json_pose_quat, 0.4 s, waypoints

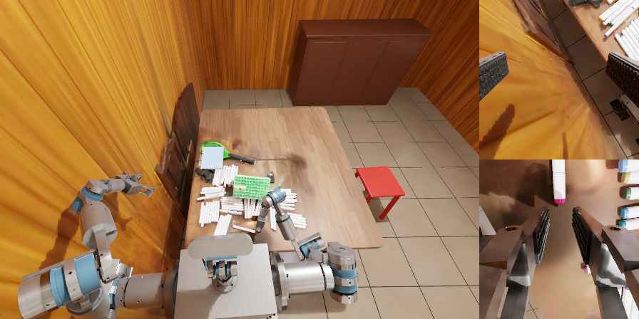R 345 -173 67, 2 5 -100, 93 -37 0, 24. L 456 370 459, 56 -2 -83, -51 -79 -32, 93. Camera -125 -38 1325, 62 -4 -78, -7 -100 -1
{"right": {"position": [0.345, -0.173, 0.067], "rotation": [0.017, -0.826, -0.563, -0.024], "gripper": 0.024}, "left": {"position": [0.456, 0.370, 0.459], "rotation": [0.083, -0.905, 0.310, -0.280], "gripper": 0.093}}

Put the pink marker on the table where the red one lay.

{"right": {"position": [0.337, -0.209, 0.112], "rotation": [0.020, -0.826, -0.562, -0.027], "gripper": 0.025}, "left": {"position": [0.455, 0.369, 0.457]}}
